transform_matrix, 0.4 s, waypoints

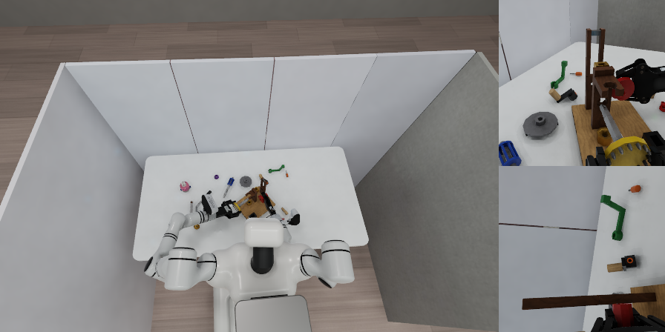R 394 -66 81, 92 31 -25, -22 -15 -96, 20. L 334 81 84, 38 -76 -52, -90 -44 0, 55. Camera -120 43 1356, 48 -3 -88, -4 -100 1
right matrix: 0.340 -0.215 0.916 0.394 -0.938 -0.154 0.312 -0.066 0.074 -0.964 -0.254 0.081; gripper: 0.020
left matrix: 0.229 -0.896 0.380 0.334 -0.468 -0.444 -0.764 0.081 0.853 -0.003 -0.521 0.084; gripper: 0.055

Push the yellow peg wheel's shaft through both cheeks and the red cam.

right matrix: 0.338 -0.221 0.915 0.401 -0.938 -0.154 0.309 -0.059 0.072 -0.963 -0.259 0.078; gripper: 0.000
left matrix: 0.229 -0.896 0.380 0.334 -0.468 -0.443 -0.765 0.081 0.854 -0.003 -0.521 0.084; gripper: 0.013
